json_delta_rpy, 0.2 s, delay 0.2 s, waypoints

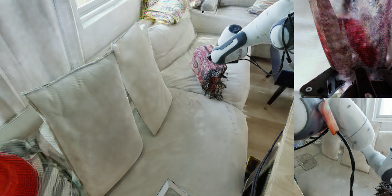R 609 -549 156, 30 -37 -88, 78 62 0, 17. Camera 278 544 845, 48 -54 -69, -78 -62 -5

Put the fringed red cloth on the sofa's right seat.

{"arm": {"position": {"x": 2.6, "y": -3.7, "z": 7.3}, "rotation": {"roll": -0.3, "pitch": -0.2, "yaw": -0.6}, "grip": 0.00}}
